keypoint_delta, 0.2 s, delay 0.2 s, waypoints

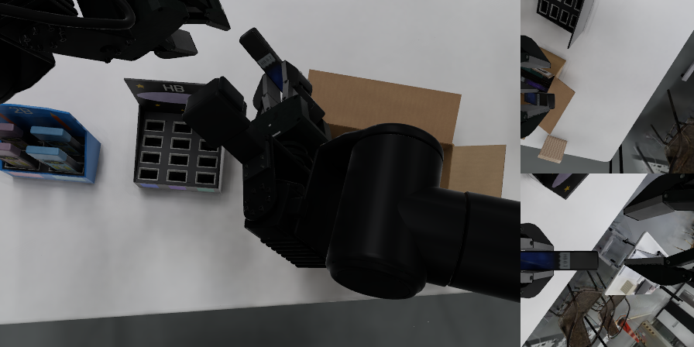R 27 561 247, -2 48 88, 78 -55 32, 22. L -61 495 278, 50 82 26, 77 -57 30, 42. Camera 803, 0 97 24, 100 0 0

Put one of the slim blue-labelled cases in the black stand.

R497499501507490507485503499 L506497504498502497505498499
